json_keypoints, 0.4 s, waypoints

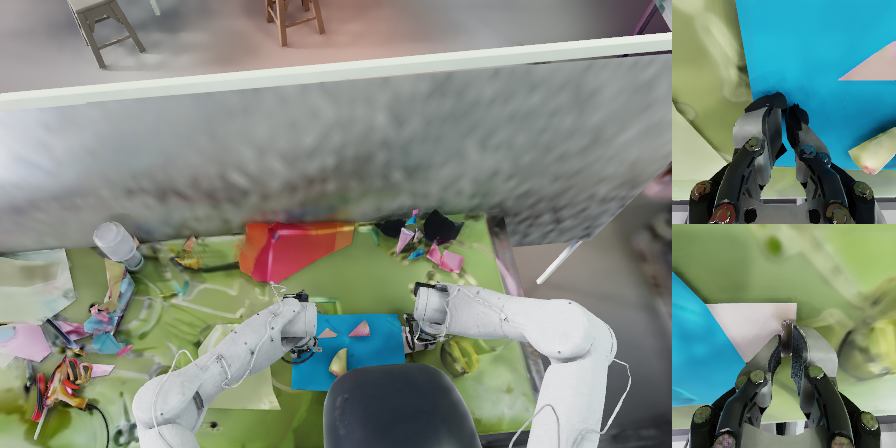R 406 -201 18, 0 0 -100, -29 -96 0, 8. L 415 128 14, 0 0 -100, -8 -100 0, 0. Camera 76 40 1271, 50 -3 -87, -10 -99 -2
{"right": {"points": [405.7, -200.9, 137.8, 409.7, -187.1, 17.8, 401.6, -214.1, 17.7]}, "left": {"points": [414.6, 128.0, 133.6, 413.9, 118.4, 13.6, 415.6, 138.3, 13.7]}}

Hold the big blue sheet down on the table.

{"right": {"points": [395.1, -346.7, 139.0, 398.0, -336.6, 19.1, 392.2, -355.8, 19.0]}, "left": {"points": [414.1, 126.9, 128.4, 413.0, 117.3, 8.4, 414.7, 137.2, 8.4]}}
